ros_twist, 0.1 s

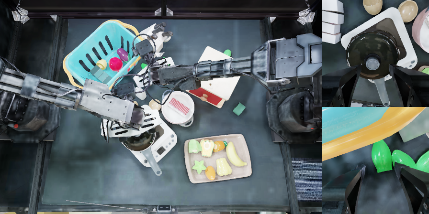R 170 59 21, 45 28 -85, 51 -86 -1, 45. L -74 83 107, 0 -3 -100, 25 -97 3, 48. Camera -187 16 799, 27 -1 -96, 0 -100 1

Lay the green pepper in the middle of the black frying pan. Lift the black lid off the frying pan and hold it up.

right_twist: {linear: {x: -0.001, y: 0.000, z: 0.009}, angular: {x: 0.00, y: 0.00, z: 0.00}}
right_gripper: {position: 0.044}
left_twist: {linear: {x: 0.000, y: 0.000, z: 0.000}, angular: {x: 0.00, y: 0.00, z: 0.00}}
left_gripper: {position: 0.048}
